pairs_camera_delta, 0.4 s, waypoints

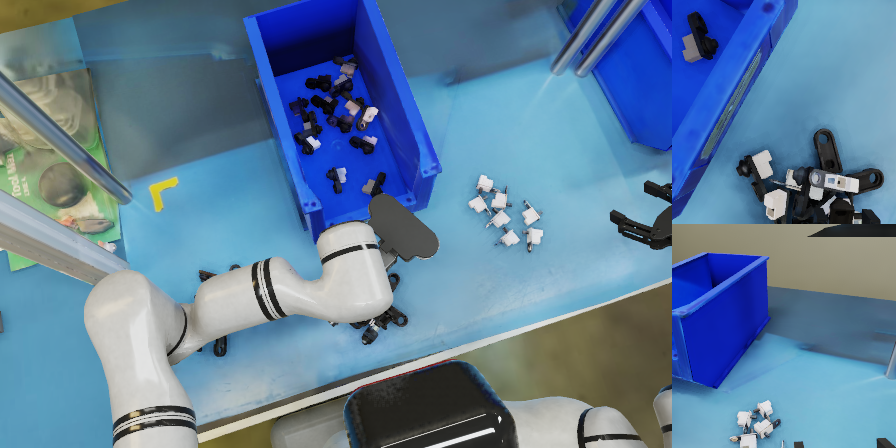R 421 -27 786, -50 -45 74, 78 -60 16, 62. L 51 124 845, 12 27 96, 71 65 -27, 33. Camera 908, 0 -27 -96

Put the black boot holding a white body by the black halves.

L: position x=+5 y=+7 z=+20 rotation rx=+0.2 ry=+0.3 rz=-1.6 grip=-1
